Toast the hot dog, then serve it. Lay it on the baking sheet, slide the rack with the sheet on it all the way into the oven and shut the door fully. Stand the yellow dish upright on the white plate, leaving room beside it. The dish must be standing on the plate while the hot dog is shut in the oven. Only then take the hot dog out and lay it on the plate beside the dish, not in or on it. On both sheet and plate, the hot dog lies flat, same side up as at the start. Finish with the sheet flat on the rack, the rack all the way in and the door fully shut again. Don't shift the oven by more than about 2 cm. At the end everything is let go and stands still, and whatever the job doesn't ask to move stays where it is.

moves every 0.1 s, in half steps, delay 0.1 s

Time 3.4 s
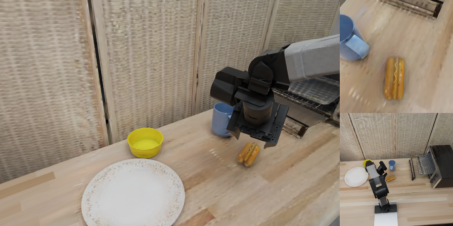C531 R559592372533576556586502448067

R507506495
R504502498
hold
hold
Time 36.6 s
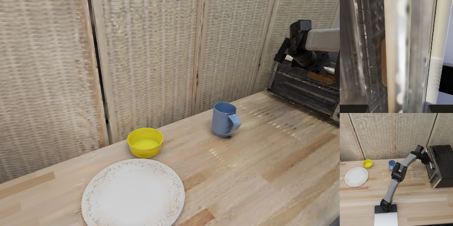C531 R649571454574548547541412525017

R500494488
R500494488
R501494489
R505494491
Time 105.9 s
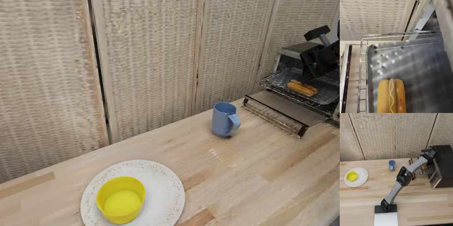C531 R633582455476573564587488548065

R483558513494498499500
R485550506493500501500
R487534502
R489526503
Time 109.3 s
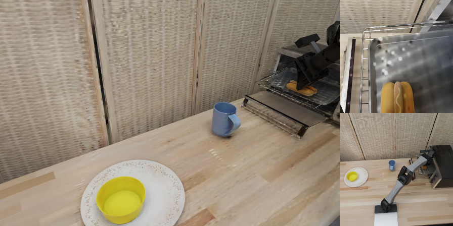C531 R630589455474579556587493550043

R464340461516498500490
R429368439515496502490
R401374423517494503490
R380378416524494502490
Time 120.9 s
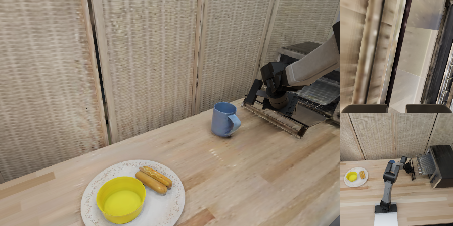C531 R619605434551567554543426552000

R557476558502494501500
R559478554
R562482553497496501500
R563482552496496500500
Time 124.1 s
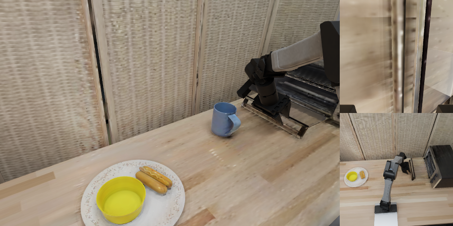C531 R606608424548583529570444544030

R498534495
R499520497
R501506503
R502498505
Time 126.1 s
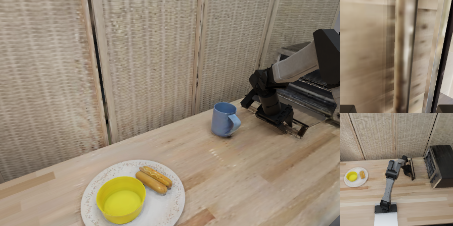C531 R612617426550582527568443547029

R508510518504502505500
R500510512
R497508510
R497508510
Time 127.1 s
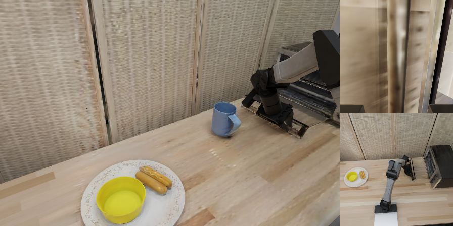C531 R614618427550582528568443546022

R499506506
R499506506
R499506506
R499506506
R499506506
R499506506
R499506506
R499506506
R499506506503500502493
R499506506503500502493
R499504506503500502491
R501504507503500502493
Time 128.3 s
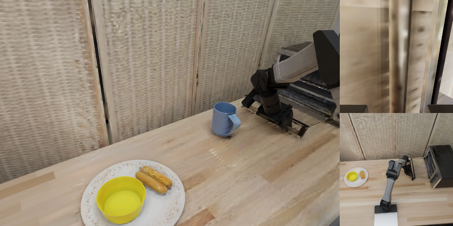C531 R614618427550582527569444546018

R501502507503500499493
R501502507503500499494
R502502508503500499504
R502502508
R502502508
R502502508
R502502508
R502502508
R502502508
R502502508
R502502508
R502502508
R502502508
R502502508
R502502508
R501498507
R499492506
R499482506505500498500
R501472507506500497500
R504456509509500492514
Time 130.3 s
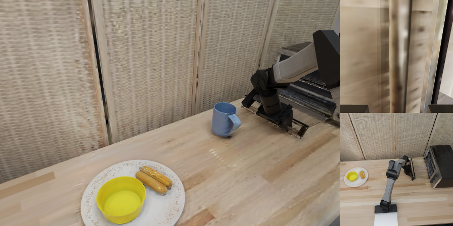C531 R614618427550583527569444546018

R507442513511500488506
R512420516515500481500
R516400516517498478500
R521368519524498470500
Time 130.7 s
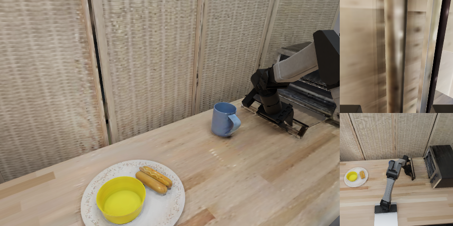C531 R614618428551582528568443545025

R528336523529500461500
R532298525528500463500
R538270526529502466500
R550256537527504472500
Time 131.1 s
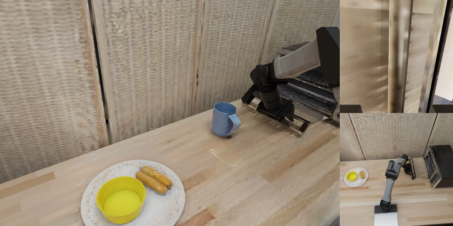C531 R614611428552580528565441547025

R564254545529504473500
R584274554533504470500
R601302548531506465500
R607344538525506464500
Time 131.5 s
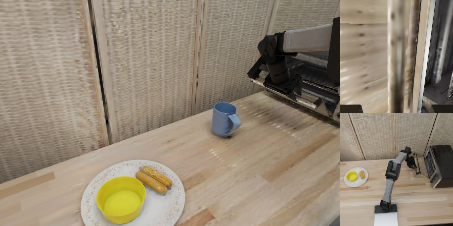C531 R619587436555576535563435542024

R606374532516504463500
R600406531513504464500
R594430528509506464500
R583456524506506464500
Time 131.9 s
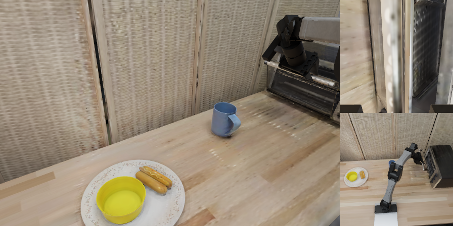C531 R633573445562565544556424533024

R571470524506506469500
R559474522507504472493
R553476521508504474493
R542476515507504476493
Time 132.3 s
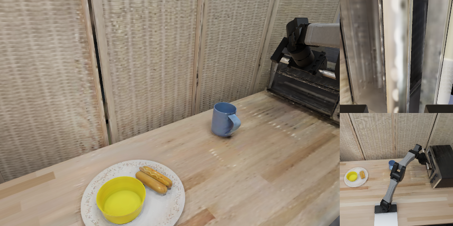C531 R644572450569557545549418530019

R532482509505504480493
R519486499502504485493
R507488492500504488504
R501488489499504490500
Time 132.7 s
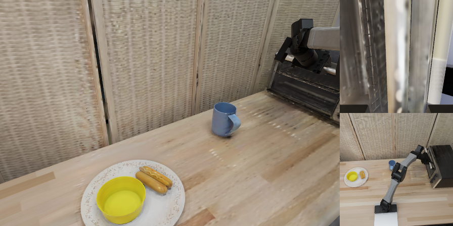C531 R649571454571551548544414527017

R501490487498504492500
R501490487498504492500
R499490486498504492500
R496490486497504494500
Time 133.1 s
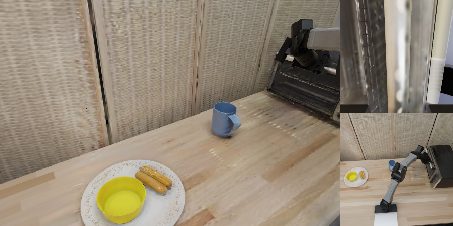C531 R649571454572550548542413526017

R497492485496504495500
R500492484495504497500
R501492482495504497500
R500492484495504497500
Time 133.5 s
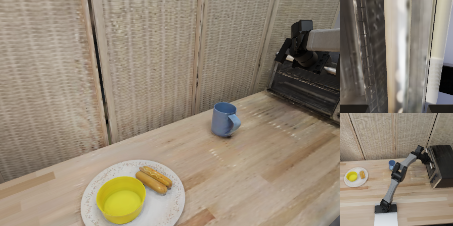C531 R649571454573548548541412525017

R500492484494504499500
R502492485494504499500
R502492485
R503492486
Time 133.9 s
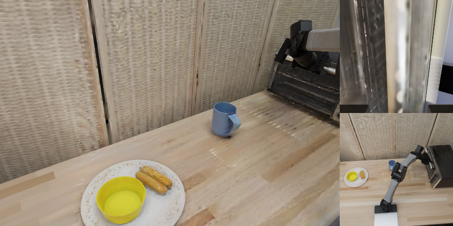C531 R649571454574548547541412525017

R501492489
R502492492
R506492494
R506492497
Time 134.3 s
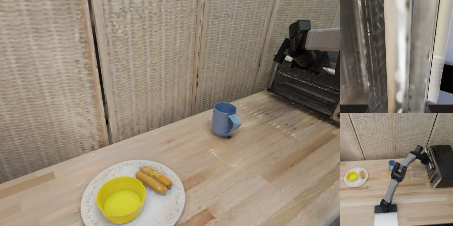C531 R648571453574549546542413526017

R506492497
R506492497
R506492497
R510492499
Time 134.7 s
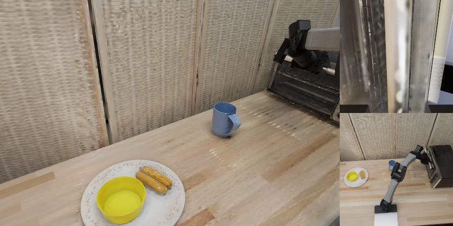C531 R648571453573550546542413526017

R512490502
R516492504
R521490507
R523490508
R526490510503502495500
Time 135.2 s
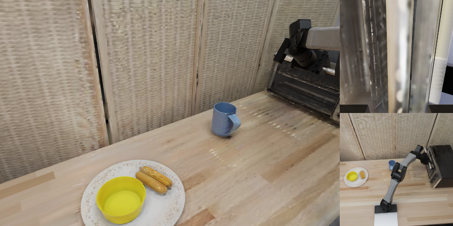C531 R648571453572552546543414528017

R525490509504502493500
R525490509504502493500
R525490509504502493500
R525490509504502493500
R523490508504502493500
R523490508504502493500
R523490508504502493500
R521490507504502493500
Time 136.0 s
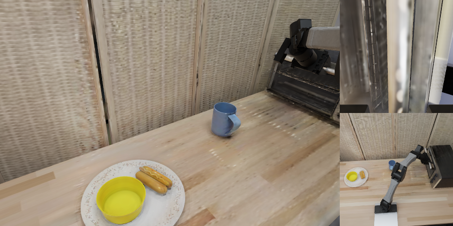C531 R648571453572552546543414529017

R517492507503502495500
R514492503503502495500
R512492502503502495500
R511494501
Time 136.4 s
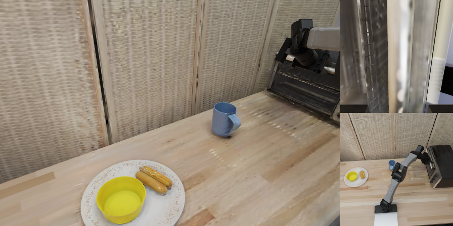C531 R649571454573551546542414528018

R509494500
R507494499
R505494498
R504496498
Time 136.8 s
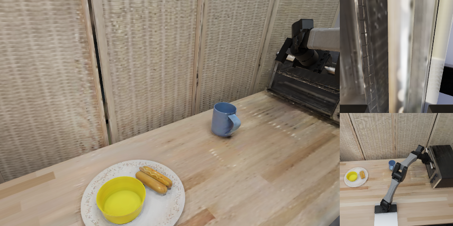C531 R650571454573550547542414528018

R504496498
R504496498
R504496498
R504496498
R504496498
R504496498
R504496498
R504496498
R504496498
R503496499501502498515
R504496498501502498515
R501498498504504500510
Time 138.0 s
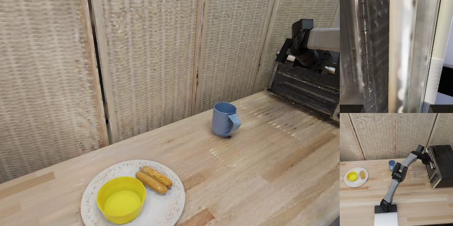C531 R652570453575549544538413530029

R479510516512496511500
R479510516514496512500
R481508517515496511500
R481508517515496511500
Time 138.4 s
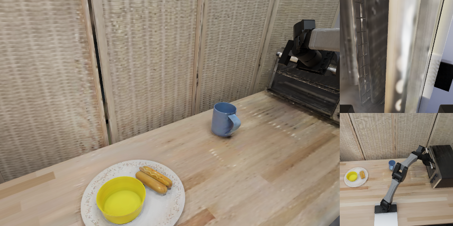C531 R653569452577548542537413532033

R481508517512496511500
R479504516510494510513
R476502514508494509513
R472496509505492507521
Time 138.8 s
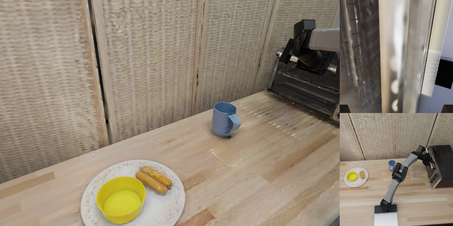C531 R653570452578547542539412528040

R472488509505492507514
R468482505503492506515
R462478499502492505500
R453482494499490506500
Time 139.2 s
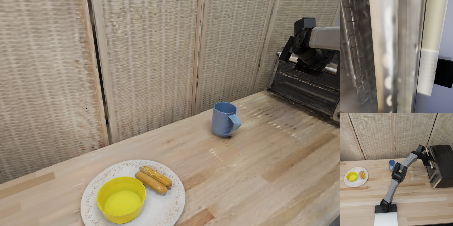C531 R652567451578546543539411525061

R449488489496490507500
R435496484492490507500
R427490479493490505500
R417484472493490505500
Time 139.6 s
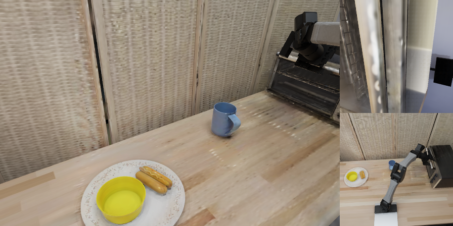C531 R650562449578545544539411522064

R412482464492492507500
R409490453489492507506
R409502442484492507506
R418516442483492506505
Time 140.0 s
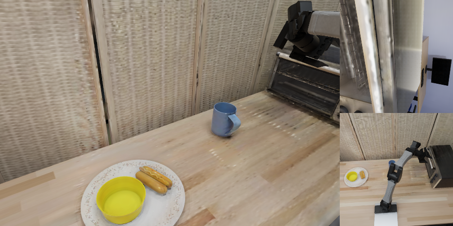C531 R640554444577543547539410519067

R428520448483494506500
R448526466483494506500
R463532479483494506500
R472536489483492506500
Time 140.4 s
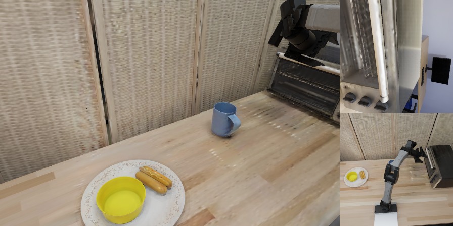C531 R633551438577543546539410519069

R474538492484492505500
R473536494484492505500
R473532494484492505500
R476526498486492504500
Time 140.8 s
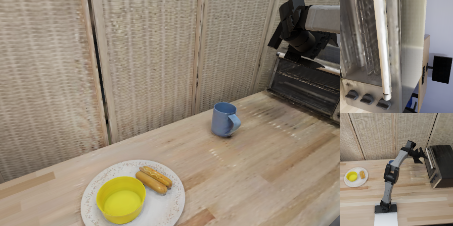C531 R633552437577544545539410521069

R481522501490492506500
R489518503493494505500
R496514502495496504500
R498510503
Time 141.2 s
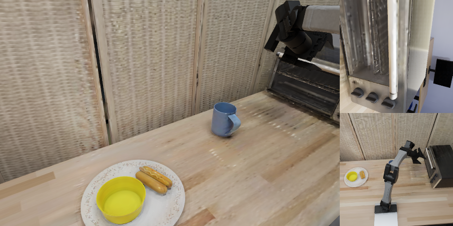C531 R630554436575548545540412526069

R500506504
R501504503
hold
hold
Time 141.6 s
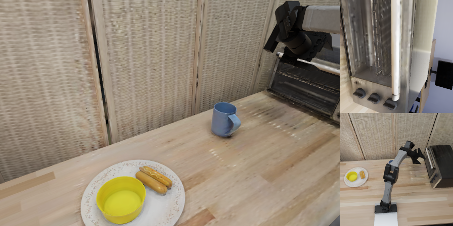C531 R630555436574549546541413527069

hold
hold
hold
hold
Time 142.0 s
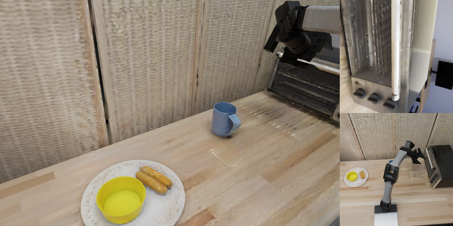C531 R630555436574549546541413527069

hold
hold
hold
hold
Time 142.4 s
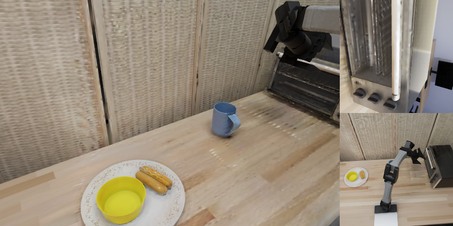C531 R630555436574549546541413527069

hold
hold
hold
hold
